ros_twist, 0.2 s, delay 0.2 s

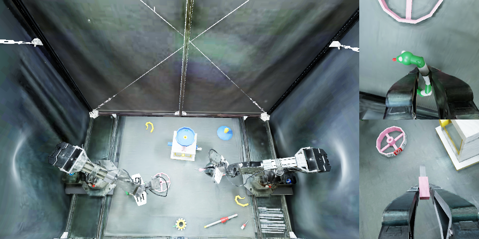R 25 -123 133, 12 75 -65, 89 -37 -27, 13. L -74 222 77, 10 -3 -99, -95 -30 -9, 10. Camera -230 48 1236, 46 -3 -89, 0 -100 3

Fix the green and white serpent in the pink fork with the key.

right_twist: {linear: {x: 0.105, y: 0.016, z: 0.041}, angular: {x: 0.27, y: -0.33, z: 0.19}}
right_gripper: {position: 0.000}
left_twist: {linear: {x: 0.054, y: -0.081, z: 0.031}, angular: {x: -0.36, y: -0.26, z: -0.02}}
left_gripper: {position: 0.000}
